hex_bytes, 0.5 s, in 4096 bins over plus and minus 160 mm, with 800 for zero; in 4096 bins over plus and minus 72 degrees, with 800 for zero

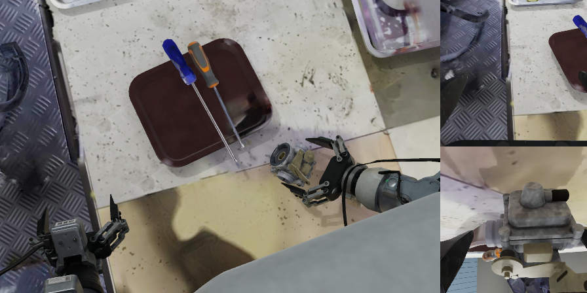R 144 1158 235, -70 60 39, -49 -1 -87, 99. L -225 970 131, -17 57 81, 98 0 21, 101. Camera 1200, 0 97 22, 100 0 0

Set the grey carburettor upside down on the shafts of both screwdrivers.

80382281380D7D7804A78800800800800800800000
